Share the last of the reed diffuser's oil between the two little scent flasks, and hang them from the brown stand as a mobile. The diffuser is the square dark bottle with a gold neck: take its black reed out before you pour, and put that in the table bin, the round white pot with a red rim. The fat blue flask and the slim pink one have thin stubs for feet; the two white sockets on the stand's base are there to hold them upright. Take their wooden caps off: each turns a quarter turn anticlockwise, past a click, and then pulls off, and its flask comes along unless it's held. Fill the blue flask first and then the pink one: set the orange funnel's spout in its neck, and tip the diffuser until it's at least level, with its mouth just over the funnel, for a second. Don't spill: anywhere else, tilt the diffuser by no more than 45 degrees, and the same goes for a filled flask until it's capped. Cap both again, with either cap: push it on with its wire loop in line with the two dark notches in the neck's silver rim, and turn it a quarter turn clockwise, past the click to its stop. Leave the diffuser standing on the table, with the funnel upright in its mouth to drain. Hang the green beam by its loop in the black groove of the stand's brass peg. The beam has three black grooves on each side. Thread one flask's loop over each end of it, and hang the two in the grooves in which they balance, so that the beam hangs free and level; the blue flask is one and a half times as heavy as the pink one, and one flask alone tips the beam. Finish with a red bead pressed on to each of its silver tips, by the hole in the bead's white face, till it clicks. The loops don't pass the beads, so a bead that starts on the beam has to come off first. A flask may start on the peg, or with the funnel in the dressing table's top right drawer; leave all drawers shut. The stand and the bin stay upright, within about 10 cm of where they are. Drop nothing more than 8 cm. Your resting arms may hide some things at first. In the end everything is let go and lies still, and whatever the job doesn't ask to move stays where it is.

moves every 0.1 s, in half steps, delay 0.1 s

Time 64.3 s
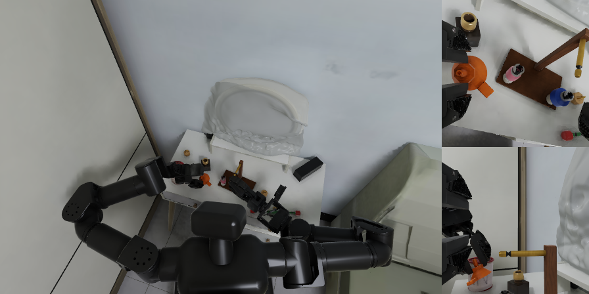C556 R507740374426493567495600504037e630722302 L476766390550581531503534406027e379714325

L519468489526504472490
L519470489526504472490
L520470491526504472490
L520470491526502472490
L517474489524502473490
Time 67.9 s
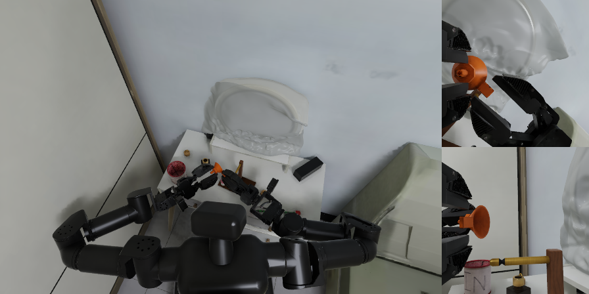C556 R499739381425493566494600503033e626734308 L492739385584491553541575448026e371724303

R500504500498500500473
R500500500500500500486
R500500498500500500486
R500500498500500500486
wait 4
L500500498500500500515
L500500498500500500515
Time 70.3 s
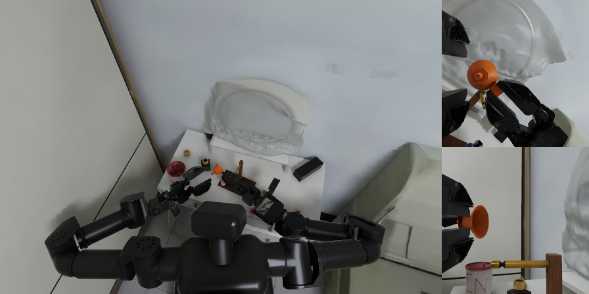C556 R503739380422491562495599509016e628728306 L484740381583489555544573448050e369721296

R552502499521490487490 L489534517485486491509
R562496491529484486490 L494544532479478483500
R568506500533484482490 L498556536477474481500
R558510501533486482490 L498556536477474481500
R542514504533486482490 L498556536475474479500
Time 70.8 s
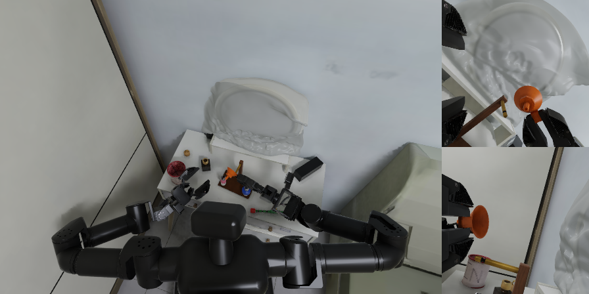C556 R517739377413487548504595532016e632709298 L481750388570490571562559448064e370725298

R533518508533488482490 L498556536475474479500
R527520511535488484490 L496558536477474481500
R523520511535488484490 L496558538477474481500
R521522511535488482490 L496558538477474481500
R519520511535488482490 L496556538477474481500e529556522
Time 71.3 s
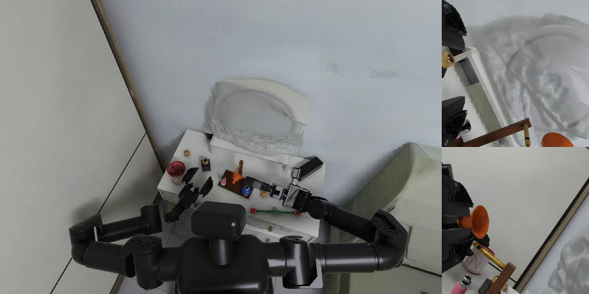C556 R523745377406488533511579560016e632709299 L479763398549496587582535456064e375736307

R519518511535488484490 L496556538477474481500e533556520
R521518511535488484490 L494554540477474479500
R521518513535488484490 L494554540477474481500
R521518513535488484490 L494552540477472481500
R519516513533490486490 L496550538479474481500
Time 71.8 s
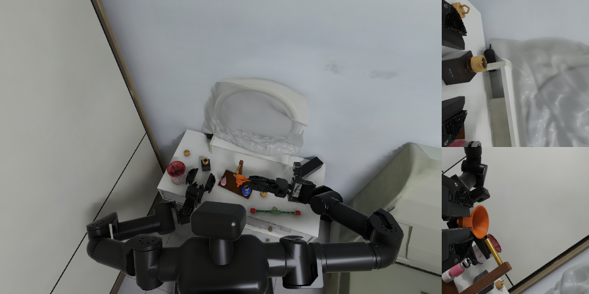C556 R527751377402495518512555583016e631714301 L477777408527509596595512472064e384748313

R517514513529492486490 L496546534481478483500
R513508511522494491490 L495532524487482489500
R515508511525492489490 L499512512496492494500
R517516509533488486490 L500502504
R513508509522494491490 L496500502
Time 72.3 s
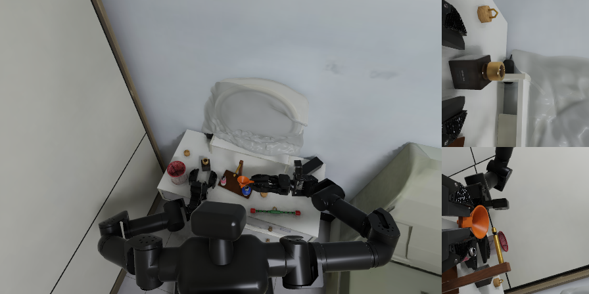C556 R531755378400504508509531595016e631718303 L477785413516517597599500484064e390755317

R513506511518496493490 L496500502
R512508507522492491490 L496500502
R513508509522492491490
R507502510514498495490
R506502508512498495490
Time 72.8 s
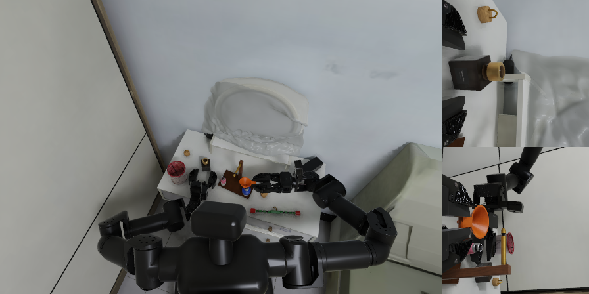C556 R533758379401510502504515599016e630720305 L477785414516517597599500484064e390755317

R508506506516496493490
R510506507518494493490
R511504509518494493490
R506502508512496495490
R504498508506500498490
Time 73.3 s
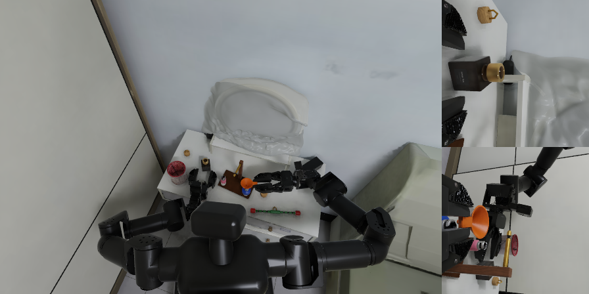C556 R535761380401516499500502600016e630722306 L477785414515517597599500484064e390755317

R502496506
R500496504
R500496504
R500496504
R500496504
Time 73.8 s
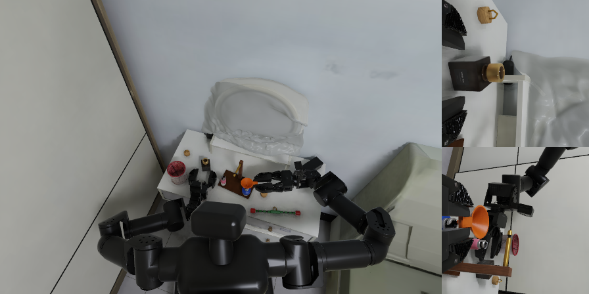C556 R535761380401516499500501600016e630722306 L477785414515517597599500484064e391755317

R500496504
R502496504
R502496504
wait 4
R502508502 L503504516498488500500
R504514502 L506506528498480500500
R502514500 L513502521500486500500
R500516498 L505500518502488500500
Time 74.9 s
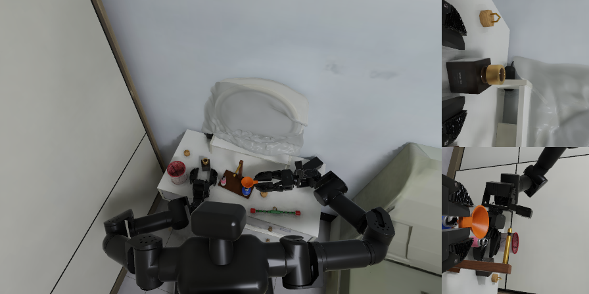C556 R536761381401516500500500600016e629722306 L477786417507518598600500493064e395758320

R500518498 L501502520502486500500
R500518498 L505500518500488500500
R500514496 L505500512500492500500
R500514496 L501500512500492500500
R500516498 L499500512500492500500
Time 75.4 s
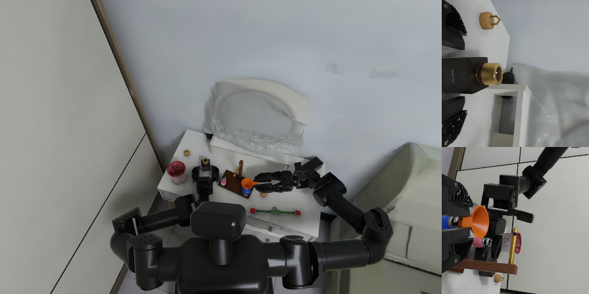C556 R536764381401516500500500600016e629724307 L477787421497518598600500503064e401762323

R500516498 L501500514500490500500
R500516496 L501500514500490502500e528522498
R500512496 L505498510500494502500e522520493
R500508496 L500500502500498500460
R500506498 L500500500500500500460
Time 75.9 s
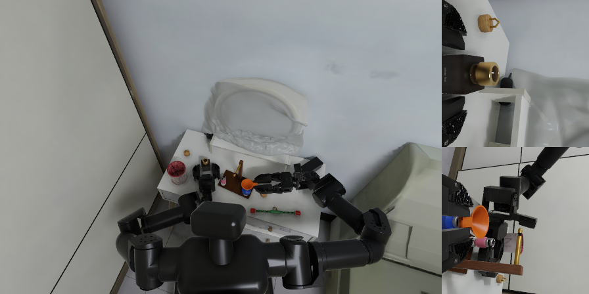C556 R536766381401516500500500600016e629725307 L477787423490518598600500510062e406765323

R498506498 L502498500502500500460
R498504498 L502498500502500500460
R500504496 L502498500500500500460
R500504496 L502498500500500500460
R500504498
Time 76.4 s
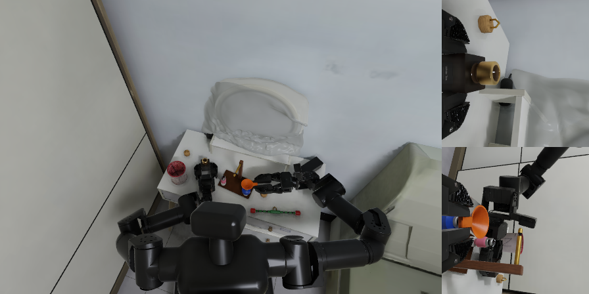C556 R536766381401516500500500600016e629725307 L477787424490518598600500510046e405765323

R500504498
R500504496 L504498500
R500504496 L504498500
R498504496
R500504498
R500504498
R500504498
R500504496
R500504496
R500504498
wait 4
L502470498500514500490
L504442498500526500490
L501438474498524496490
L503454448494518494490
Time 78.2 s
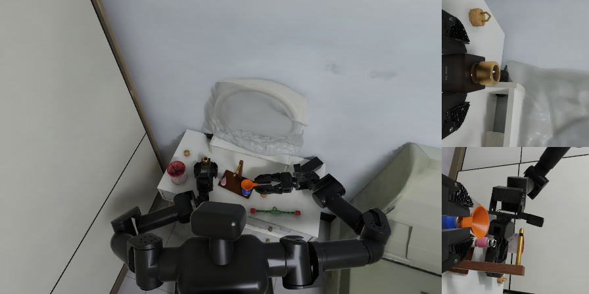C556 R536767381401516500500500600016e629725307 L478781422501519598600500499046e400761322

L508480458494512496490
L506490456494508496490
L507492440490510495490e474492469
L509490441490510495490e476494469
L507488442490508495490
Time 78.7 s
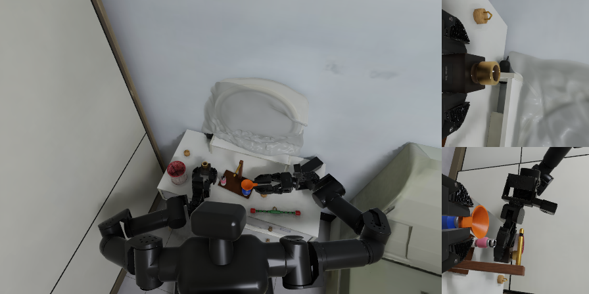C556 R536767381401516500500500600016e629725307 L479776411511524596599496490046e392756318

L506486436490510495490
L507488444492508494490
L513492443492508494490
L524492435488508493490
L521494447490506493490
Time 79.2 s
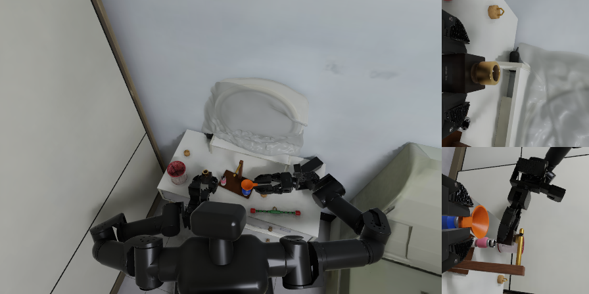C556 R536767381401516500500500600016e629725307 L482773395520532593598490483046e386753312

L536494456492510494490
L548498455492514494490
L548496461494514494490e514520497
L550496465496516496490e514518497
L558498463494522496490
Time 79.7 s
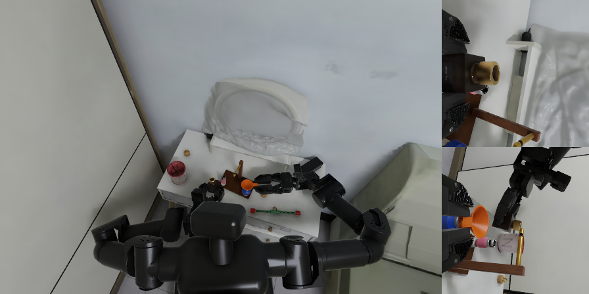C556 R536767381401516500500500600016e629725307 L491773384530537588595485474046e388755312

L552496467496520496490
L550494467498520496490
L560496461496522496490
L552496467496520496490
L554494467496520496490
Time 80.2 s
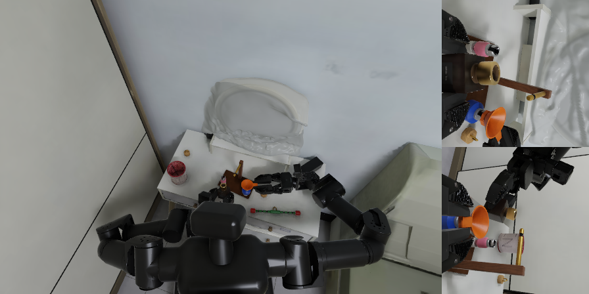C556 R536767381401516500500500600016e629725307 L503773377544540580590481460046e390757314

L560496463496522498490
L554496467496520496490
L550496469496520496490e521516509
L550500469496520498490e523516509
L548496469496518496490
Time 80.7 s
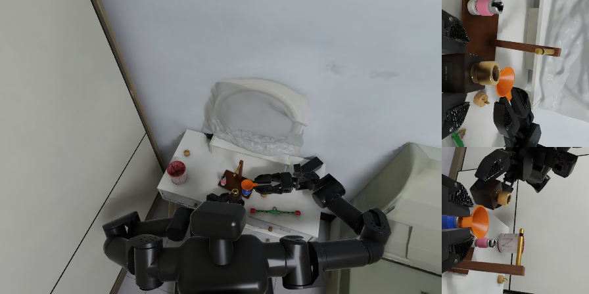C556 R536767381401516500500500600016e629725307 L518772367560541568580477444046e395760318

L527498484498510498490
L521498487498508498490
L525500485498510498490
L527500482498510498490
L521500487498508500490
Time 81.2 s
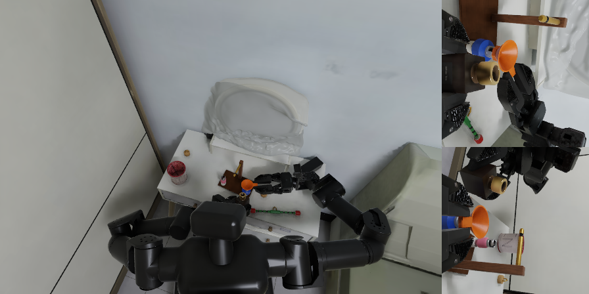C556 R536767381401516500500500600016e629725307 L526772363567541562573475437046e399762320

L517500487498506500490
L513498489500506498490
L514500491500506498490
L514500493498506500490
L514500491
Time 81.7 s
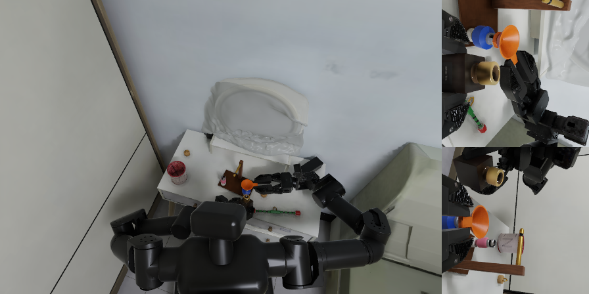C556 R536767381401516500500500600016e629725307 L530772360570542557570474433046e401762322

L510498493
hold
hold
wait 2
L499500524
L499500546
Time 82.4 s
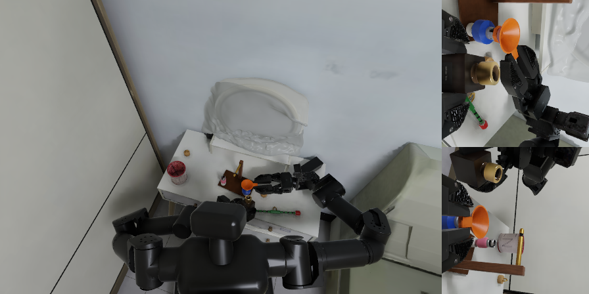C556 R536767381401516500500500600016e629725307 L531772359571542556569473432046e402762323

L497498546488500501490
L498496528474500501490
L501490516468500500490
L501488510464500500490
L498486506462500500490
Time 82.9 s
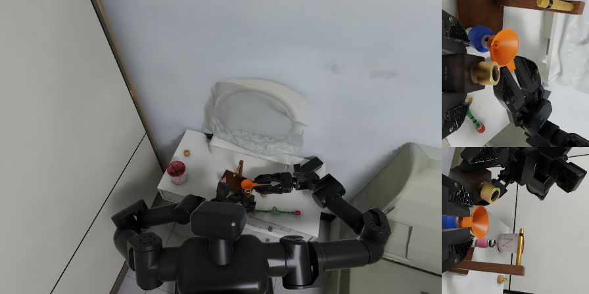C556 R536767381401516500500500600016e629725307 L531772365571553546569461438046e404758329

L498482508464498500490
L500482506464498500490e522490527
L502482504462500500490e523490525
L500482502462500500490
L500482504462498500490
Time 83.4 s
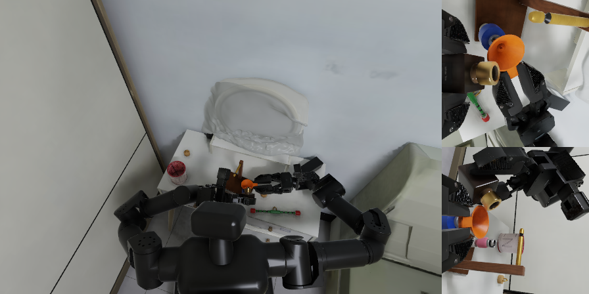C556 R536767381401516500500500600016e629725307 L531770365571566525569443455046e408755336

L500484502462500500490
L500484502460500500490
L500484502460498502490
L500484502462498500490
L502484504462500500490
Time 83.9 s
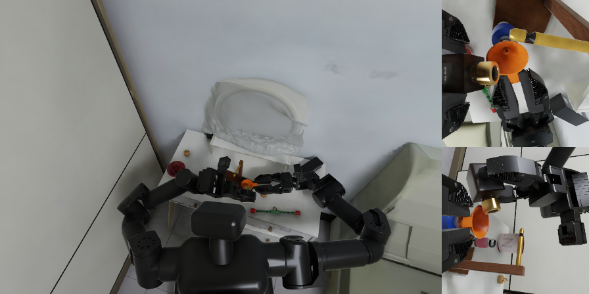C556 R536767381401516500500500600016e629725307 L531767364569572500570432478046e412751342

L500486506460500500490
L502482504460500500490
L500482504462500500490
L500480504462500500490
L500480504460498502490
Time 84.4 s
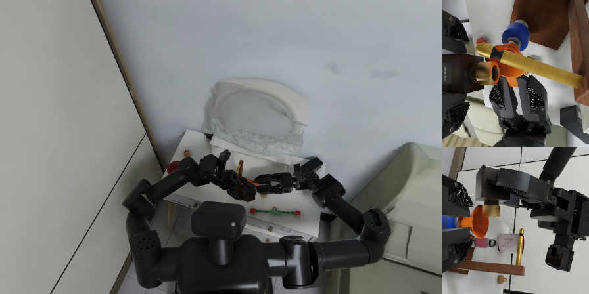C556 R536767381401516500500500600016e629725307 L531763365568569475571430502046e417750345

L506482502474498497490
L510486499488498493490
L498496502
hold
hold
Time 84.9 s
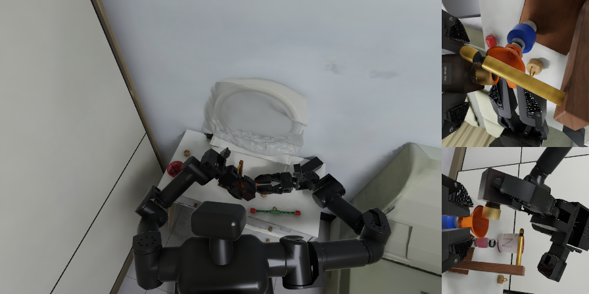C556 R536767381401516500500500600016e629725307 L531761365568565466571431513046e427758343

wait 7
L500508500518500499490
L500516500534500498490
L500518498540500498490e458486498
L500516496540500500490e450478501
L496518496540500502490
L500514496540502500490
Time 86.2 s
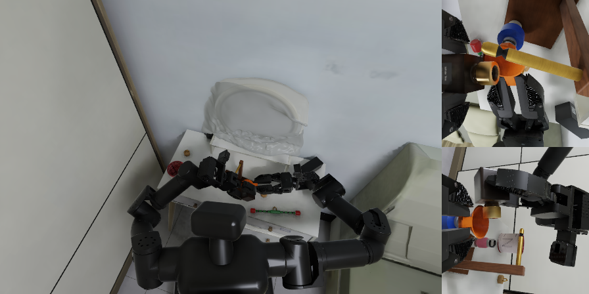C556 R536767381401516500500500600016e629725307 L531764366570571487570429492046e420757341

L502514498540502500490e467492492
L502512498540500500490e467490490
L498512502540500500490
L500512502540500498490
L500516500540500500490
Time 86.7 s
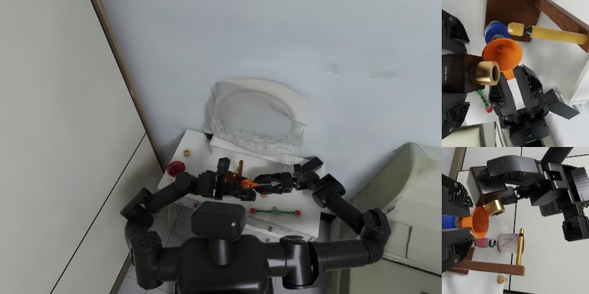C556 R536767381401516500500500600016e629725307 L531767366570570512570436467046e413756338

L500514498538502500490
L500514498538502500490
L500516500538500500490
L502514496538500498490
L502512496540500498490
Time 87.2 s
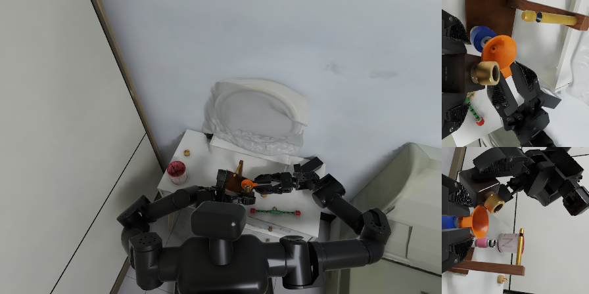C556 R536767381401516500500500600016e629725307 L531770367571561536569451447046e409761331

L500512494540500500490
L500510494538502500490
L492500492532502500490
L481492491528500500490e474508459
R500488500 L462486508524504503490e456488468
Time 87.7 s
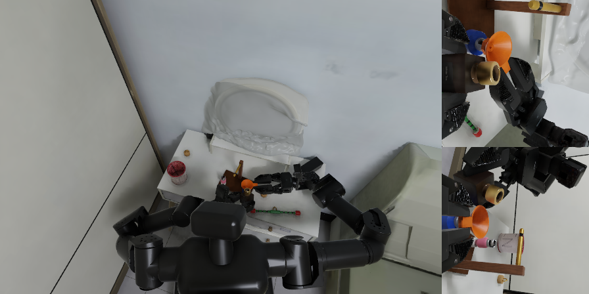C556 R536767381401516500500500600016e629725307 L530771367571545554569471434046e404764322

R500476500 L445484525518506505490
R498472500 L444484537514502505490
R498470500 L448484537516504505490
R500470500 L446486541520506507490
R500472502 L446488545521504509490
